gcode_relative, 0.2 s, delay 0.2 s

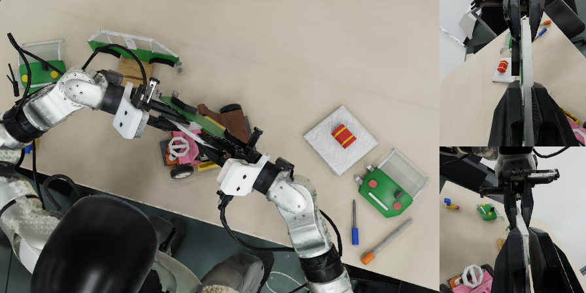R 246 -23 276, 19 98 -4, 83 -14 54, 7. L 263 22 261, 10 -93 -35, -82 12 -56, 7. Camera 55 -128 928, 28 11 -95, 36 -93 0

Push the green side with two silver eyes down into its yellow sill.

T1 G91 G1 X-0.3 Y0.4 Z0.6 A0.0 B-0.1 C0.2 S21.8
T2 G91 G1 X-0.4 Y-0.2 Z-0.1 A0.0 B0.0 C0.0 S0.0
